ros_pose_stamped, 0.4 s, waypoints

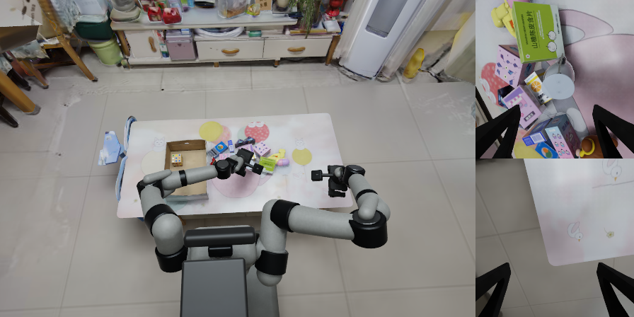R 269 -466 200, 1 0 -100, 98 -17 1, 89. L 435 -110 124, 31 -36 -88, -79 43 -45, 75. Camera -135 -43 1296, 46 -2 -89, -5 -100 -1
right_pose: {position: {x: 0.2687, y: -0.4663, z: 0.1997}, orientation: {x: 0.766, y: 0.643, z: 0.001, w: 0.004}}
right_gripper: {position: 0.0895}
left_pose: {position: {x: 0.4352, y: -0.1099, z: 0.1238}, orientation: {x: -0.479, y: 0.844, z: -0.238, w: 0.047}}
left_gripper: {position: 0.0746}

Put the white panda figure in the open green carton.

right_pose: {position: {x: 0.2697, y: -0.4673, z: 0.2006}, orientation: {x: 0.767, y: 0.642, z: 0.000, w: 0.004}}
right_gripper: {position: 0.0892}
left_pose: {position: {x: 0.4394, y: -0.1251, z: 0.0938}, orientation: {x: -0.475, y: 0.846, z: -0.239, w: 0.043}}
